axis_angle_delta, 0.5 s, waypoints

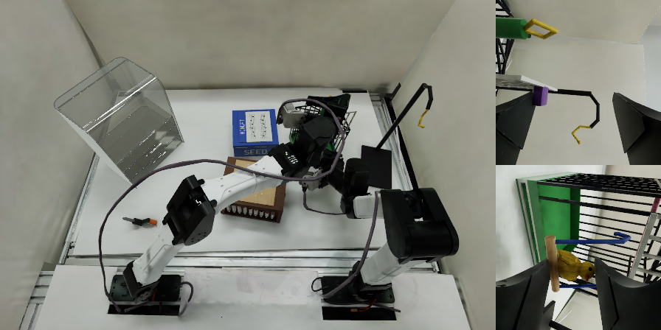R 409 -247 84, 81 45 -38, 39 9 92, 47. L 424 -239 308, 93 -36 -8, 8 -2 100, 87. Camera -80 2 882, 50 1 -87, 1 -100 -1

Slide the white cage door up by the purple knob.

right position: 1.2 0.1 0.1; rotation: -0.24 -0.87 -0.42 2.0; gripper: 4.1
left rotation: -0.56 -0.54 -0.63 0.4
